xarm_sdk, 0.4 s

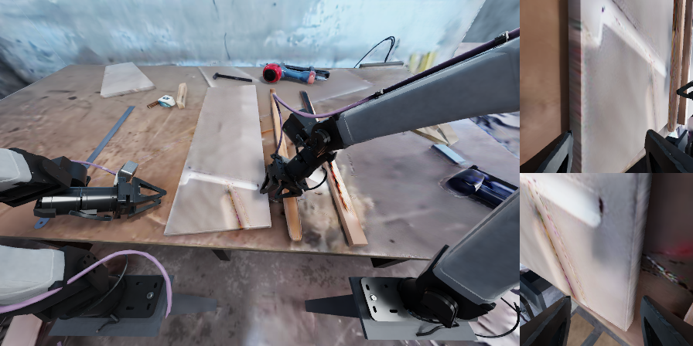R 236 -27 59, -15 59 -79, 4 -80 -60, 47. L 215 282 64, 39 -71 -58, 6 -62 79, 48. Camera -14 0 464, 62 1 -78, 1 -100 0
right.set_servo_cartesian([235.9, -26.6, 58.7, -142.6, 5.5, 7.1])
right.set_gripper_position(450)
left.set_servo_cartesian([214.9, 281.6, 64.4, 126.6, -11.5, 20.3])
left.set_gripper_position(454)

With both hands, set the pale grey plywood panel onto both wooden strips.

right.set_servo_cartesian([242.3, -26.7, 61.6, -143.3, 4.0, 6.0])
right.set_gripper_position(452)
left.set_servo_cartesian([214.2, 281.0, 65.1, 126.4, -11.2, 20.3])
left.set_gripper_position(452)
